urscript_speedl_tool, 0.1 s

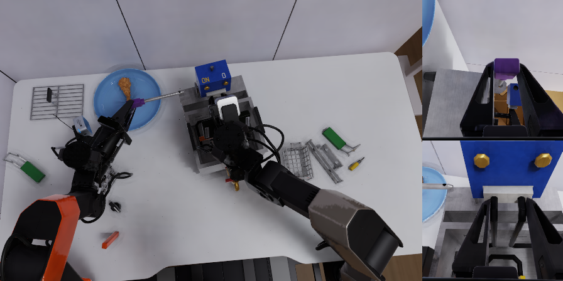R 17 647 278, -24 32 92, 97 0 25, 33. L -197 687 280, 41 9 91, -3 -99 11, 21. Camera 837, 0 96 27, 100 0 0

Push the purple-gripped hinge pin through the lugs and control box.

speedl(in_tool([0.000, 0.000, 0.000, 0.00, 0.00, 0.00]), a=5) # right
rq_move(255) # right
speedl(in_tool([0.000, 0.000, 0.000, 0.00, 0.00, 0.00]), a=5) # left
rq_move(255) # left
